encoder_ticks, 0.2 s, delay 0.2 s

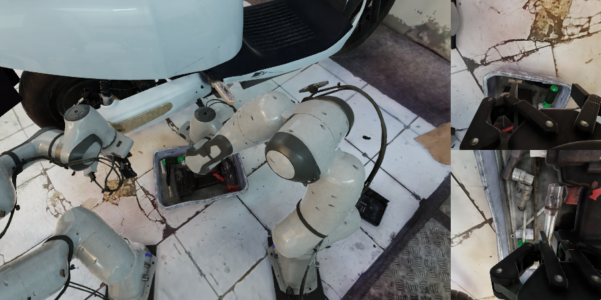R joints 16 11 25 -142 1 160 -60, 380 46 91, 6 16 -98, -99 -13 -8, 16. L joints -42 -51 50 -166 35 124 45, 313 286 193, 2 -14 -99, 95 31 -3, 89. Camera -180 -39 1113, 51 -3 -86, -7 -100 0
2232,2169,2331,432,2064,3874,1368,16,1567,1468,2613,164,2446,3455,2559,89

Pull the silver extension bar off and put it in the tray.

2249,2246,2295,446,2016,3931,1393,0,1567,1468,2613,164,2446,3455,2559,89
